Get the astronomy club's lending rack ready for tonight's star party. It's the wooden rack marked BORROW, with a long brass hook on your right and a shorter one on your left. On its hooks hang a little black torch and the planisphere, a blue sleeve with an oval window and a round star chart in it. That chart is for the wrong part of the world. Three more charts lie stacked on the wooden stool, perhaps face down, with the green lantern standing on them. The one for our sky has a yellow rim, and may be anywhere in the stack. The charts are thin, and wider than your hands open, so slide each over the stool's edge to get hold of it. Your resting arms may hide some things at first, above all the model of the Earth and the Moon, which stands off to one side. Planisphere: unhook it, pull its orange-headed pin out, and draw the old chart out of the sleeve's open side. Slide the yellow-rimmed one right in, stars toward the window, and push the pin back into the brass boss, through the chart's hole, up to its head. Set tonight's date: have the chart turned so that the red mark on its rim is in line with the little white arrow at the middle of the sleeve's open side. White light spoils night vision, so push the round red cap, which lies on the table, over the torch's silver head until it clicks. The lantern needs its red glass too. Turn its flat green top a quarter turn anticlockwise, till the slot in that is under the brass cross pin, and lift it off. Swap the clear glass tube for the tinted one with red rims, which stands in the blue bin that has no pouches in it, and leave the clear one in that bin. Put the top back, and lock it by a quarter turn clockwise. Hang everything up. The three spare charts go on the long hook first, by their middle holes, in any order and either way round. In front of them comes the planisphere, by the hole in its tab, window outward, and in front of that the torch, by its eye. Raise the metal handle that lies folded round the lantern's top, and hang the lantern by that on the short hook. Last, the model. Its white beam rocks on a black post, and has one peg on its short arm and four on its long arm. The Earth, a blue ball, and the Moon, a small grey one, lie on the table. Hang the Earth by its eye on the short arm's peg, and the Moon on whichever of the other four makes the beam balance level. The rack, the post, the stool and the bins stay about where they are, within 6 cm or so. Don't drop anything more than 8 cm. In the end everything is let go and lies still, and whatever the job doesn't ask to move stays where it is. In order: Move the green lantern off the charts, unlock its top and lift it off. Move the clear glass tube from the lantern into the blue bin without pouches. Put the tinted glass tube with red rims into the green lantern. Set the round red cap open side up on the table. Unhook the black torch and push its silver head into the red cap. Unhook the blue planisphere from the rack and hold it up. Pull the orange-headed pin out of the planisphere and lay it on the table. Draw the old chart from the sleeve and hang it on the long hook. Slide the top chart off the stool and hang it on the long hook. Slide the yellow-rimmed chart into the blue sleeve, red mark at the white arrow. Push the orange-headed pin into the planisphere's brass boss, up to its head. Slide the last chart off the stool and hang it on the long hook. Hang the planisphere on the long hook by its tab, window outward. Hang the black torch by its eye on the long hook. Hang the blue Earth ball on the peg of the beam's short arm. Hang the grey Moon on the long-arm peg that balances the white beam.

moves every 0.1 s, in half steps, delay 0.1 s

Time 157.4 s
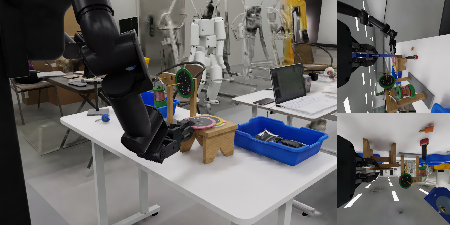C517 R523601537554500584500400500011e469525444 L460560588575535444560497580012e344534570

hold
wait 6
R496472494
R493442490498500502497
R484436499493496516497
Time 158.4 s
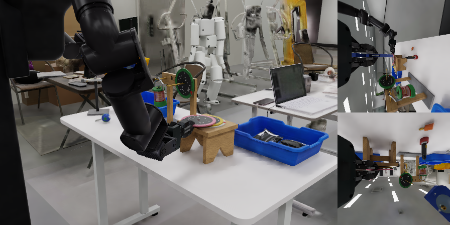C517 R523598537554501584500400500005e470523441 L460560588575535444560497580012e344534570

R475446515491492528497
R475454527488490531497
R476464531488490533497
R478466535488490533497
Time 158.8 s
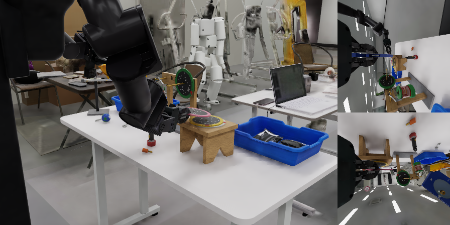C517 R519589541548518586521403509005e475512430 L460560588575535444560497580012e344534570

R476468537488490533497
R478466537488490533497
R480466539488490533497
R482464541488488531497
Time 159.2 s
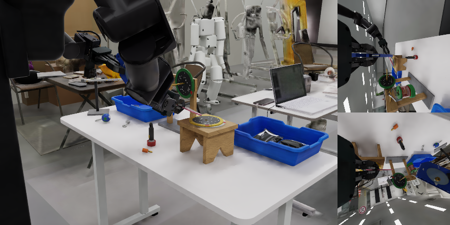C517 R513585547535539585545413521005e482503427 L460560588575535444560497580012e344534570

R484462541490490532497
R486464539490490532497
R484464541488490531497
R488464541488490531497
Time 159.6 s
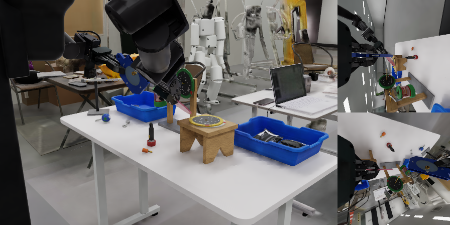C517 R508581554516554583564430533005e488499429 L460560588575535444560497580012e344534570

R490464542490490532497
R492466542490492532497
R492466542490492532497
R492466542488492533497
